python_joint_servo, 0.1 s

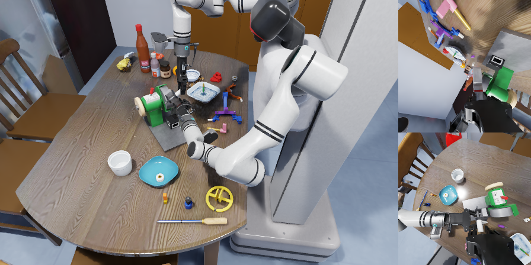R joints 78 90 -109 -78 -104 -105 217, 348 -53 244, 5 13 -99, 46 -89 -9, 31. L joints -26 -97 145 73 174 -27 -65, 365 -49 171, 42 -89 -17, 74 44 -51, 26. Camera 158 725 807, 11 -70 -71, -99 -15 -1
right.servo_j([1.365, 1.575, -1.902, -1.357, -1.816, -1.835, 3.784])
right.gripper.move(0.031)
left.servo_j([-0.454, -1.699, 2.531, 1.279, 3.031, -0.475, -1.136])
left.gripper.move(0.026)

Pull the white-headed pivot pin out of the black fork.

right.servo_j([1.353, 1.583, -1.909, -1.355, -1.826, -1.821, 3.778])
right.gripper.move(0.030)
left.gripper.move(0.000)
